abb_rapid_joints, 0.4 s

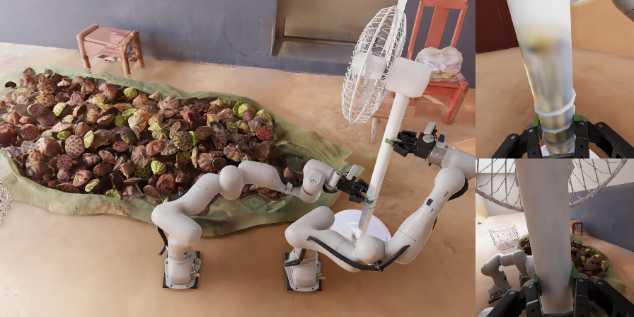R joints 38 -79 -50 -91 22 80 -50, 156 -595 757, 50 86 -2, 86 -50 0, 43. L joints -34 80 -83 -69 1 162 80, 145 -606 370, -50 -86 -12, -86 51 0, 46. Camera -1169 -3 1999, 69 2 -72, 2 -100 0
T_ROB_R: MoveAbsJ [37.5,-78.8,-50.4,-90.8,21.5,79.9,-49.6], vmax, fine, tool0;
T_ROB_R: g_MoveTo 43.4;
T_ROB_L: MoveAbsJ [-34.4,79.7,-83.0,-68.9,0.6,161.6,79.9], vmax, fine, tool0;
T_ROB_L: g_MoveTo 45.7;

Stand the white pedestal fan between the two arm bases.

T_ROB_R: MoveAbsJ [37.5,-78.9,-50.2,-91.0,21.5,79.8,-49.7], vmax, fine, tool0;
T_ROB_R: g_MoveTo 0.1;
T_ROB_L: MoveAbsJ [-34.4,79.7,-83.0,-69.0,0.6,161.5,79.9], vmax, fine, tool0;
T_ROB_L: g_MoveTo 0.2;
